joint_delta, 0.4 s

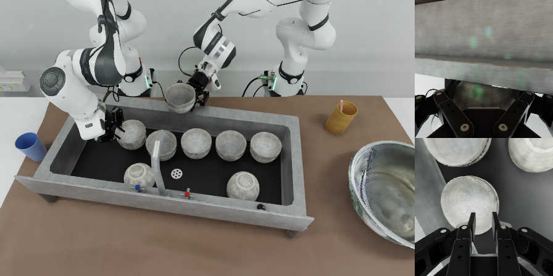R joints 40 3 -40 -119 13 107 -63, 482 -344 137, -25 18 -95, 82 -48 -31, 26. L joints -29 13 -46 -140 135 112 27, 348 -128 135, 87 -48 -10, 48 88 -1, 86. Camera 1046 -44 895, -58 2 -81, 1 100 2

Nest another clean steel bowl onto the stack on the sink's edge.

R490542496521513503479501 L500500500500500500500496
